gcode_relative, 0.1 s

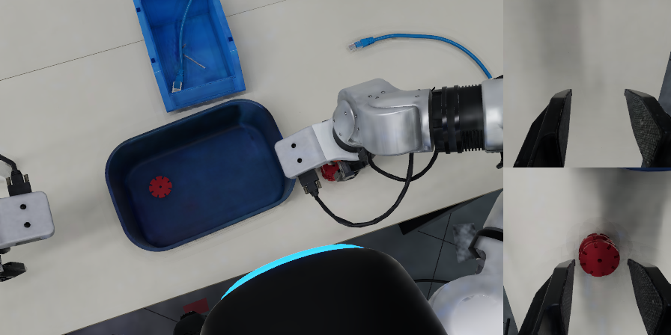R 237 -152 38, -1 4 -100, 100 2 -1, 41. L 241 267 99, 0 -12 -99, -100 -1 1, 41. Camera 75 26 693, 28 -10 -96, -32 -95 0

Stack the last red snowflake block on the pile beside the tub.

T1 G91 G1 X-0.6 Y-2.0 Z0.8 A0.0 B0.1 C-0.3 S40.4
T2 G91 G1 X0.6 Y-3.0 Z0.5 A-0.3 B0.0 C0.0 S40.3
